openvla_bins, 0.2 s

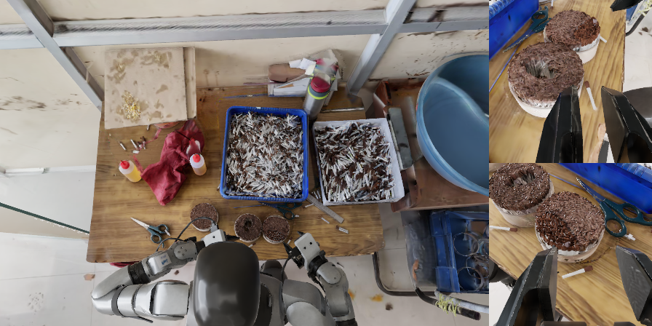R 139 219 945, -48 -41 78, 80 -56 20, 46. L -21 229 947, 87 -6 49, 29 87 -40, 18. Camera 1032, 0 -34 -94

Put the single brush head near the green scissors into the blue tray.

128 143 138 125 128 139 150 132 136 141 127 115 118 54
